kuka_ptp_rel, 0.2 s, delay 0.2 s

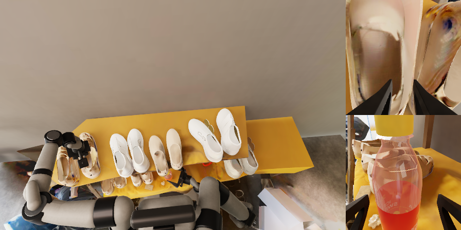R joints 26 54 -35 -104 7 -39 -24, 223 -15 100, 38 92 -9, 92 -38 -1, 83. L joints -66 80 -61 -86 -24 -68 -81, 314 455 356, -20 28 -94, -38 86 33, 26. Camera 12 -40 1313, 47 -2 -88, -9 -100 -2

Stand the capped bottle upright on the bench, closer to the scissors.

R: PTP_REL {A1 0.11, A2 0.30, A3 0.09, A4 -0.49, A5 -0.66, A6 0.33, A7 0.67}
R: GRIP(43.0)
L: PTP_REL {A1 -2.53, A2 8.08, A3 -1.59, A4 -7.61, A5 -3.16, A6 -0.13, A7 7.56}
L: GRIP(27.3)
